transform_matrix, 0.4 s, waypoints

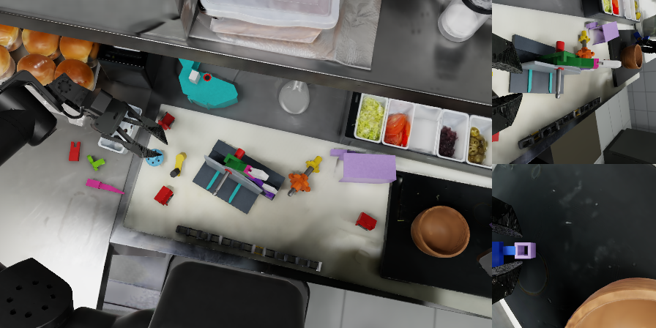R 392 -630 72, 24 -20 -95, 67 74 1, 33. L 367 252 181, -17 -80 -58, -97 23 -3, 27. Camera 153 -9 1110, 23 6 -97, 23 -97 0
right matrix: -0.703 0.671 0.235 0.392 0.641 0.741 -0.200 -0.630 -0.308 0.010 -0.951 0.072; gripper: 0.033
left matrix: -0.156 -0.973 -0.170 0.367 -0.560 0.229 -0.796 0.252 0.813 -0.029 -0.581 0.181; gripper: 0.027

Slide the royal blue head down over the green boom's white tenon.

right matrix: -0.706 0.670 0.231 0.395 0.640 0.743 -0.197 -0.631 -0.304 0.008 -0.953 0.056; gripper: 0.034
left gripper: 0.028
